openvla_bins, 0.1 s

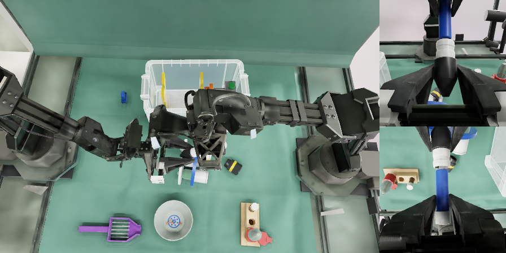R 56 47 677, 14 39 91, 2 -92 40, 16. L 0 70 735, 100 3 -2, -4 91 -40, 25. Camera 924, 1 -40 -92

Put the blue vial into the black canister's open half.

127 129 129 128 128 128 0 128 128 128 128 128 128 0
